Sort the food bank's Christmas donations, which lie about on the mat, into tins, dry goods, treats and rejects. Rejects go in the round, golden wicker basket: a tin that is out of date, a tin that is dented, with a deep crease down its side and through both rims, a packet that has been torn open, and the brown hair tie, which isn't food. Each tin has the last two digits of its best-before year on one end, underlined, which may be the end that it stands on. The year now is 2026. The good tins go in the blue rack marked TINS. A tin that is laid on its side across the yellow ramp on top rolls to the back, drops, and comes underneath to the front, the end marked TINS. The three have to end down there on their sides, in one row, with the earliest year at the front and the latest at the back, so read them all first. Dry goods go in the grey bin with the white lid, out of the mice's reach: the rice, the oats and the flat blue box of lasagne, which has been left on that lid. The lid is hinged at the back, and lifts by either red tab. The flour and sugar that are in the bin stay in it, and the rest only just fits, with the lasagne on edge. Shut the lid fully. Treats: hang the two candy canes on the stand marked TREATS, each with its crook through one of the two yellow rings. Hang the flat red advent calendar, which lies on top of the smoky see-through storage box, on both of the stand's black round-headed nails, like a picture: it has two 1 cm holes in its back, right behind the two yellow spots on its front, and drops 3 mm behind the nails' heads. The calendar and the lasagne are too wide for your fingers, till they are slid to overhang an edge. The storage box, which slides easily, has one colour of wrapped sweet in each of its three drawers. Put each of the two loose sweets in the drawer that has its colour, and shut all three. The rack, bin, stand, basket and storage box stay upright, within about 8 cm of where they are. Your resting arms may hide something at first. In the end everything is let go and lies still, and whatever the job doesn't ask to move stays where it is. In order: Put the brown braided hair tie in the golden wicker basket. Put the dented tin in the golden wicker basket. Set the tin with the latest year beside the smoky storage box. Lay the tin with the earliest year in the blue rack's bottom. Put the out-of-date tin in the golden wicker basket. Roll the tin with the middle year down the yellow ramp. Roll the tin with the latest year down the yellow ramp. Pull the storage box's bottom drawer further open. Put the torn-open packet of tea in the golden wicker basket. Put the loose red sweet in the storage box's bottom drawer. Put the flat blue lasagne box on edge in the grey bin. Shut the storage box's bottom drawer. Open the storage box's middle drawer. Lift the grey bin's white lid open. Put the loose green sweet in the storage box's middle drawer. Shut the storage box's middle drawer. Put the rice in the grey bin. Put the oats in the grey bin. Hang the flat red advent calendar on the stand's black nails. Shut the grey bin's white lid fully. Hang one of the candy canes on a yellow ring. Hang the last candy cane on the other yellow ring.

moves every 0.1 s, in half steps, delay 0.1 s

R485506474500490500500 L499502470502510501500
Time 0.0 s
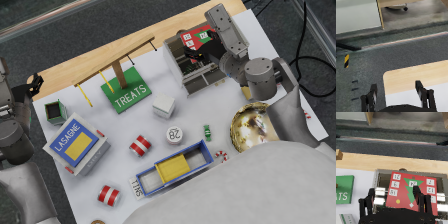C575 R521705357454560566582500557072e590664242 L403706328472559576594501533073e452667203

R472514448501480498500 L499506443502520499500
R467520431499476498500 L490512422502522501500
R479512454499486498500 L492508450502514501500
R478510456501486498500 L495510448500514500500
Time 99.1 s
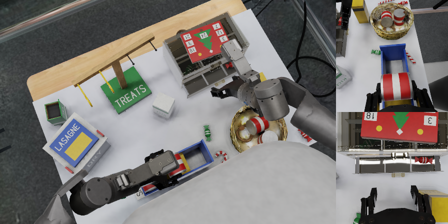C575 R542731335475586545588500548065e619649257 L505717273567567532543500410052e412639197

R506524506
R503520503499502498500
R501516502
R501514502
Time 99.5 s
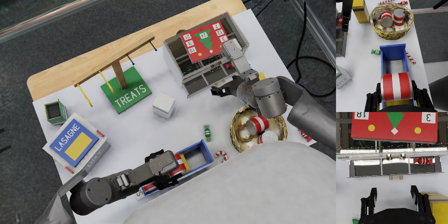C575 R543735337477586545589500546065e617651258 L505717273567567532543501410052e413639197

R501516502
R501516502498502499500
R502512501
R500504500
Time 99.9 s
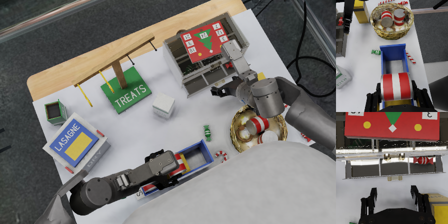C575 R544738338477587545589500546065e616652258 L505717273567567532543501410052e413639197

hold
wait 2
L502506501
L504512501
L504512501
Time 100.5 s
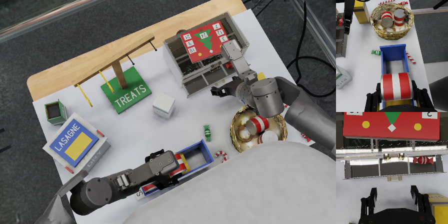C575 R544739338478587545589500545065e615652258 L506718273567566533543501410052e413639197

L502514499498500501490
L501516498
L499514498
L499514496
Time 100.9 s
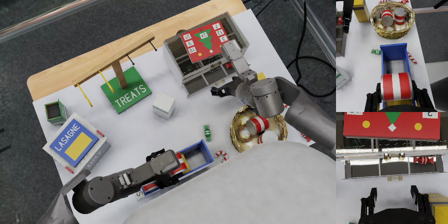C575 R544739338478587544589500545065e615652258 L506720274567567532543501410052e414640198

L501516496
L501516496
L499516498
L501516498
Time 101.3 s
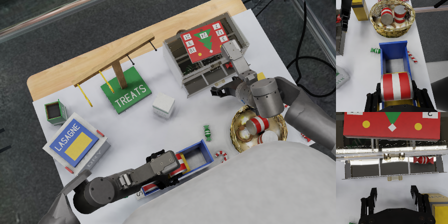C575 R544739338478587544589500545065e615652258 L506722274567567532543501410052e414641198

L501514498
L501508498
L499504496
L499504496
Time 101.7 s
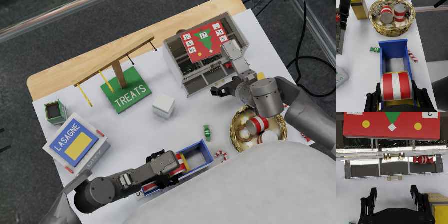C575 R544739338478587544589500545065e615652258 L506723274567567532543501410052e414642198

L499504498
L501504498
L501504498
L499504498
L499504498
L499504498
L499504498
L499504498
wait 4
R501516504500498500484 L500500500500500500514
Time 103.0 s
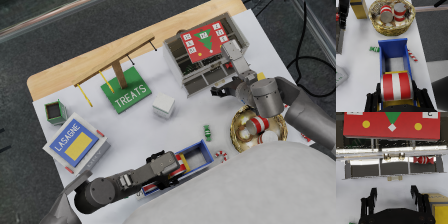C575 R544739338478587544589500545065e615652259 L506724273567567532543500410052e415642198

R501530511500498500484 L500500500500500500513
R504538514500500500489 L500500500500500500511
R502538515
R501532511 L493472496
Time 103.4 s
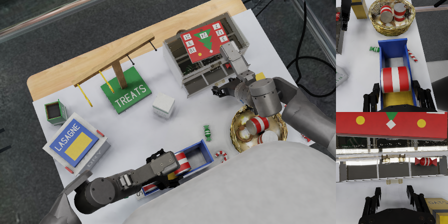C575 R544744339477587544589500546050e614653260 L506724273567567532543500410063e414641198

R499524510 L486442492
R498514506 L486446498
R498512506 L480450504500492500500
R498516508 L470446503498486501500
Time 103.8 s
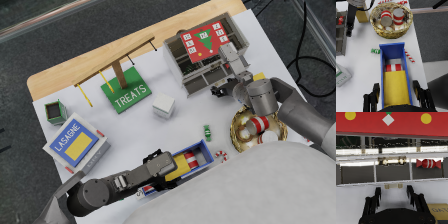C575 R544749341477587544589500546050e611654262 L504715272567567532544500410063e411637195

R498512506 L458466514494476505500
R501504504 L456492522493466504500
L446504527493464504500
L437504527493466504500
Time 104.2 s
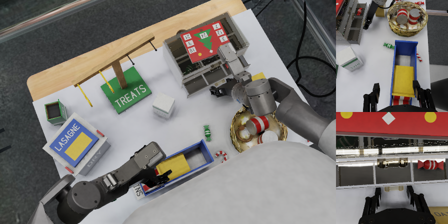C575 R543750341477587544589500546050e610655263 L496711275558570541560497420063e410634191

L451502523497478503500
L454502521497482503500
L441502528495478503500
L427504534494474505500
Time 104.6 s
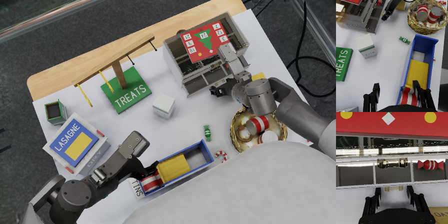C575 R543750341477587544589500546050e610655263 L486711280550572548573495432063e409632189

L427504534494474505500
L427504532494476505500
L427504534494478505500
L451502523497486503500e504506495
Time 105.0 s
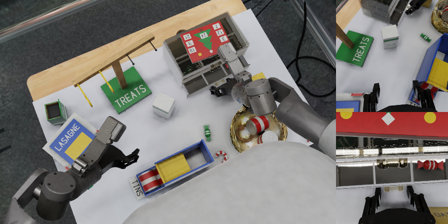C575 R543750342477587544589500546050e610655263 L472712286540576552584494445063e409632188

L450500527497484503500e506508495
L444502527496480501500
L427502534495476503500
L452502521497484503500
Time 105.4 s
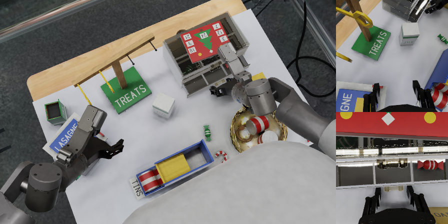C575 R543750342477587544589500546050e610655263 L461712292532578554590493457063e409632188

L453500525497484503500
L443500529495480503500
L426498538496476505500
L453498525499486504500
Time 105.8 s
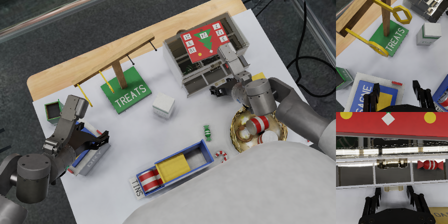C575 R543750342477587544589500546050e610655263 L451713296523580555595494469063e410633190

L453500525497486503500
L441502530495480503500
L426500538497474503500
L453498523498484501500
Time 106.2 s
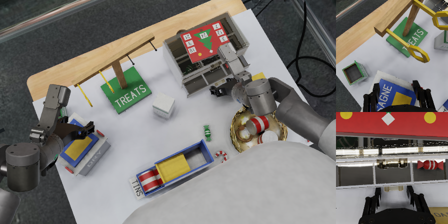C575 R543750342477587544589500546050e610655263 L440713302515582555598495482063e410635192

L456504522497484503500
L443512529495476503500
L441512530495476503500
L448516526495476503500e522532525
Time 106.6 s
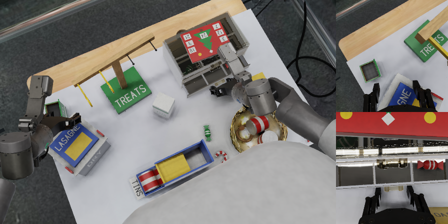C575 R543750342477587544589500546050e610655263 L430715306506584554600496496063e412638196

L453520523494474505500e524534524
L463524518495476503500
L478516510496486501500
L481514507498488501500
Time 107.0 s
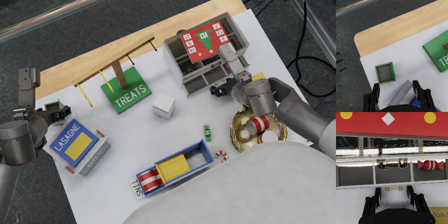C575 R543750342477587544589500546050e610655263 L422719311496586551599498512063e416644201

L481514509498488501500
L485516508498488501500
L488512507498490501500
L488510505498492499500
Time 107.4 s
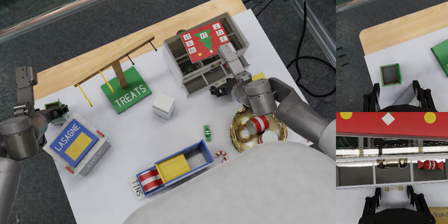C575 R543750342477587544589500546050e610655263 L419722312491587549598499519063e418646203

L488510505498492499500
L486510504499492502500
L489508507499492502500
L491504503499494502500
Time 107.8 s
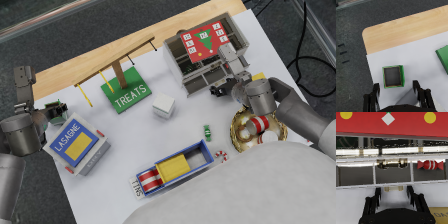C575 R543750342477587544589500546050e610655263 L417724313488587547597500524063e420647205

hold
hold
hold
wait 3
R500500500500500500460 L498530506
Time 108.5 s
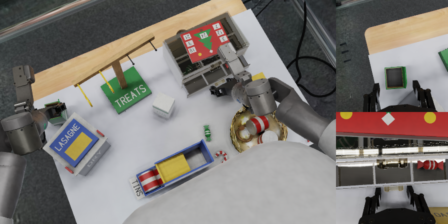C575 R543750342477587544589500546050e610655263 L416725313487587547596501526063e421648206

R500500500500500500460 L497552510
R501500498500500500463 L501548504
R501500498500500500467 L501536504498502499500
R501500498500500500466 L500534508
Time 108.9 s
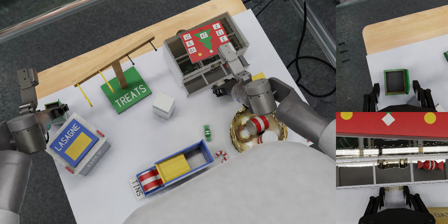C575 R543750342477587544589500546035e610655263 L416732314487587547596500526064e422649209

R500500500500500500466 L498534506
L499526504
L499516502
L501514502
